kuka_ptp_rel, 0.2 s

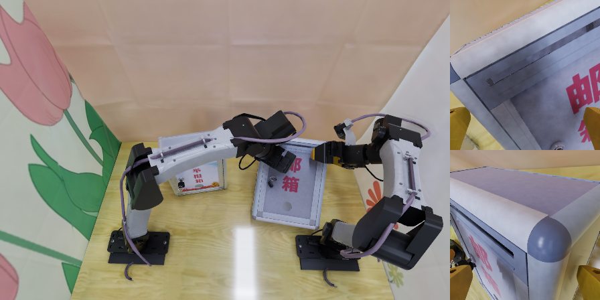R joints -22 72 60 -74 -46 -26, 234 -277 198, 32 65 -69, 22 -76 -62, 82. L joints -64 113 110 -56 -10 -25, 239 -122 207, 37 -38 -85, -61 -79 8, 94. Camera -163 1 873, 53 3 -85, 3 -100 -2

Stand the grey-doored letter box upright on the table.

R: PTP_REL {A1 -1.63, A2 -1.83, A3 1.01, A4 -2.74, A5 -0.68, A6 -4.21}
R: GRIP(81.3)
L: PTP_REL {A1 -2.78, A2 -1.92, A3 -1.91, A4 1.64, A5 -6.44, A6 0.64}
